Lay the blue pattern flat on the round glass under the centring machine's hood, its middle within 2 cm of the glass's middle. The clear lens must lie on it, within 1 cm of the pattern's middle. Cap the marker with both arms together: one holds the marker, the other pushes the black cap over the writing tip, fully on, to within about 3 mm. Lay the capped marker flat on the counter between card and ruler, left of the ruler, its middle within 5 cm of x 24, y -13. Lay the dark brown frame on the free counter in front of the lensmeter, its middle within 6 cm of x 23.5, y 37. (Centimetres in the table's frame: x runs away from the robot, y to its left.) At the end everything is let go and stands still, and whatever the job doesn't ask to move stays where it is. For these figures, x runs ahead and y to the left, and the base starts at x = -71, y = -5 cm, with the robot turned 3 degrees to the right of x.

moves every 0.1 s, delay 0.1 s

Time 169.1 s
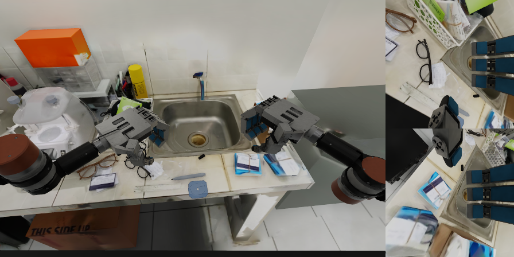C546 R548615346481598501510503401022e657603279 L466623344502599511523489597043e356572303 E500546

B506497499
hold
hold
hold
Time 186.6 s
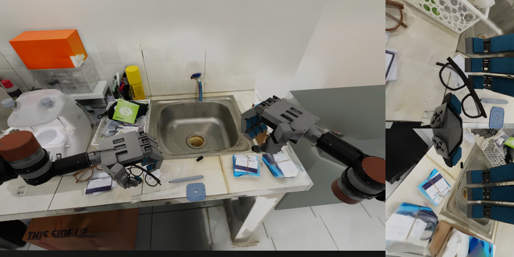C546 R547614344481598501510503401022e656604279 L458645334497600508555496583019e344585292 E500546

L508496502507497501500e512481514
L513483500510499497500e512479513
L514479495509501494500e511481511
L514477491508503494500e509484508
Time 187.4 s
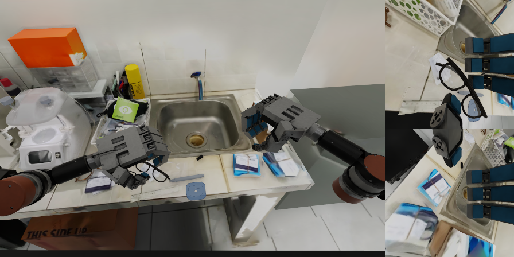C546 R547613344481598501510503401022e657602280 L466631331508597524555476580019e350573299 E500546

hold
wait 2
L496501502500499500500e498500499
L486503507502496499500e493501496
L474506513504493497500e487504492
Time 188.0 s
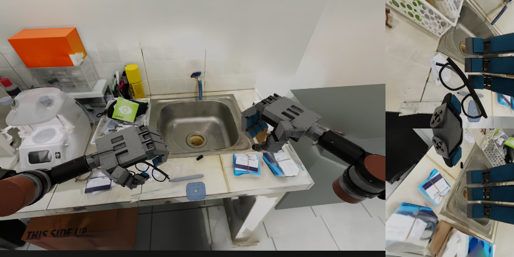C546 R547613344481598501510503401022e657602280 L463631332508596526553474581019e348574298 E500546

L463508513506491496500e482506488
L455507509507491496500e478506484
L453504501507492494500e476505481
L453499492508494493500e476505479
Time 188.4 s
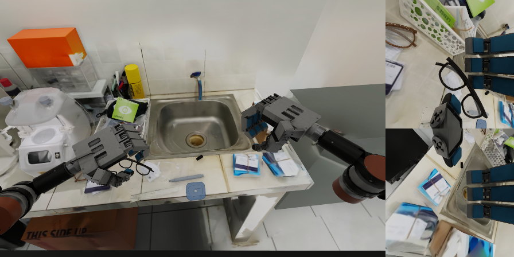C546 R547613344481598501510503401022e657602280 L445633336512592537539461584019e340575292 E500546

L457496481507497492500e476502478
L462493473505499491500e479501479
L468491468504501492500e481499480
L474489468503502493500e484498483
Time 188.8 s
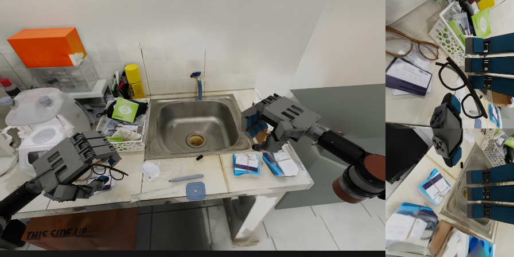C546 R547613345481598501510503401022e657602280 L428628326524586546531448580019e331576283 E500546

L482492474501503494500e489498488
L490495484500502496500e494499493
L496499494e498500497
hold
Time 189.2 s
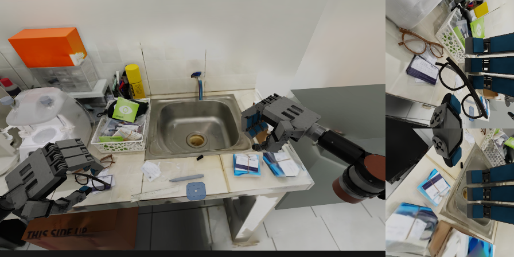C546 R547613345481598501510503401022e657602280 L423626318530583546530446579019e327575279 E500546

hold
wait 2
L486504502499495500500e496501494
L451512506496484499500e485501478
L409522505494472500500e476498461
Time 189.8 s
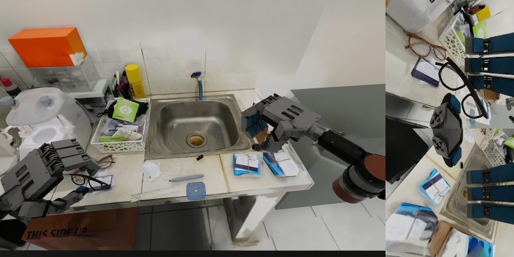C546 R548613344481598501510503400022e657602280 L414628320526584547520448583019e323574274 E500546

L379525494493464505500e473490451
L370519480494463508500e477481450
L389509473496470509500e484479460
L429504477497482508500e492483476
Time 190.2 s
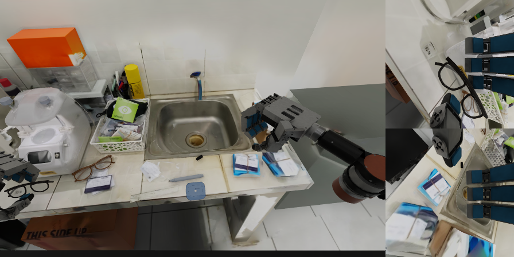C546 R547613345481598501510503401022e657602280 L361635314493589546479454586019e315570257 E500546

L474500490499494504500e497492492
L496500498
hold
hold
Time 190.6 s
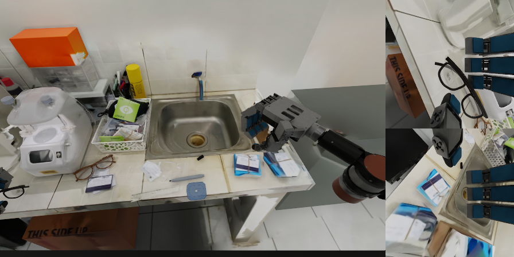C546 R547613344481598501510503401022e657602280 L355635311487589545476454585019e314568253 E500546

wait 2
L490506502499497500500e500502499
L465519504497490499500e501508498
L439529504496484499500e501514497
L425530502497480499500e502517495
L431522497499481500500e502517495
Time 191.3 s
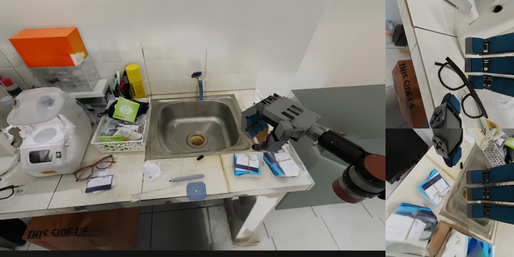C546 R547613345481598501510503401022e657602280 L331645313480591537456458580019e314572252 E500546

L454513495500488501500e501511496
L483505498501496500500e501505498
L483506499501496500500e501506499
L496503498
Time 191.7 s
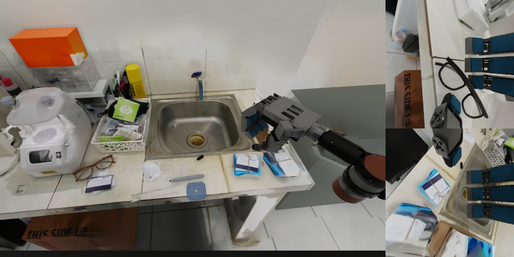C546 R547613345481598501510503401022e657602280 L321647312478591536449458575019e314575251 E500546

L491506500
L498502500
L495505501
L498501500
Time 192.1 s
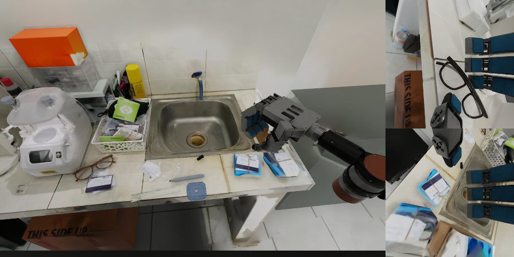C546 R547613345481598501510503401022e657602280 L320647312478591536448458574019e314575251 E500546

L496505501
hold
L498505502
L498505502
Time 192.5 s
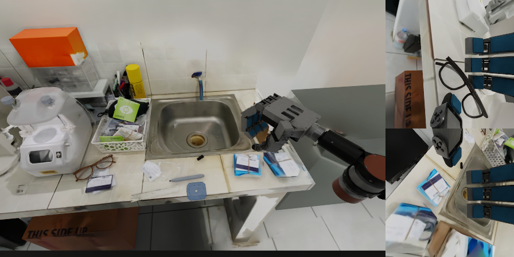C546 R547613345481598501510503401022e657602280 L320648312477591535448458574019e314575251 E500546

hold
L498505503
L498506503
L500501501
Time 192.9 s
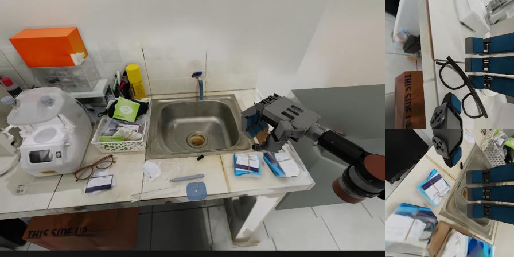C546 R547613345481598501510503401022e657602280 L319647311477591535448458574019e314575251 E500546

L499505503
hold
L499505503
L499505503
